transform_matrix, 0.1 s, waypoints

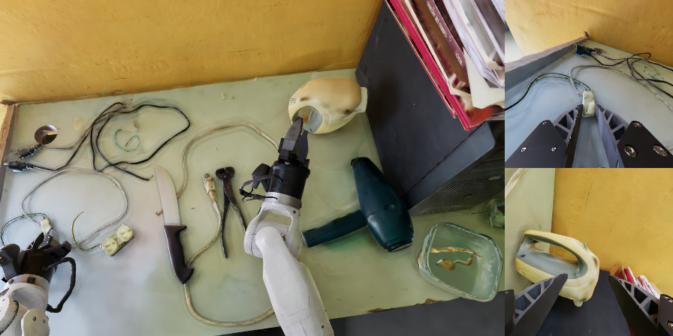R 500 -100 145, 97 -18 16, -10 31 95, 68. L 247 463 13, 77 31 -56, 49 -84 21, 19. Camera 112 -20 799, 40 4 -91, 9 -100 0
right matrix: 0.221 -0.099 0.970 0.500 0.933 0.310 -0.181 -0.100 -0.283 0.945 0.161 0.145; gripper: 0.068
left matrix: 0.404 0.494 0.770 0.247 0.436 -0.844 0.312 0.463 0.804 0.210 -0.557 0.013; gripper: 0.019

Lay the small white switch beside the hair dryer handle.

right matrix: 0.226 -0.096 0.969 0.501 0.933 0.306 -0.187 -0.100 -0.279 0.947 0.158 0.144; gripper: 0.069
left matrix: 0.402 0.497 0.769 0.227 0.436 -0.842 0.316 0.451 0.805 0.208 -0.556 0.022; gripper: 0.000
